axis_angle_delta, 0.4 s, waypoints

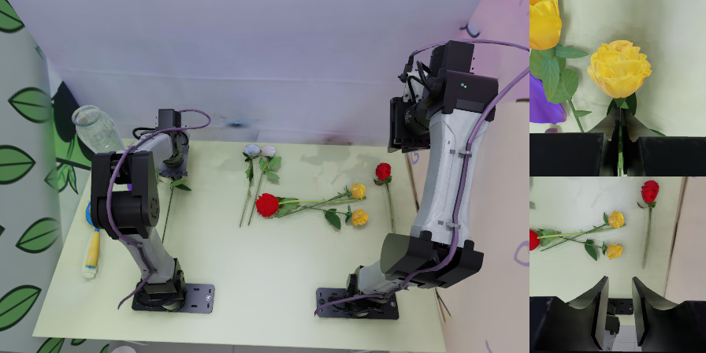R 272 -277 301, 46 1 -89, 0 -100 -1, 26. L 344 283 22, 33 16 -93, 1 -99 -17, 1. Camera -157 0 870, 52 1 -86, 3 -100 0

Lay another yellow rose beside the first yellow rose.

right position: 0.0 0.0 0.0; rotation: -0.07 0.99 -0.14 0.1; gripper: 2.6
left position: 2.0 2.1 -0.5; rotation: 0.39 -0.79 0.48 6.5; gripper: 0.0
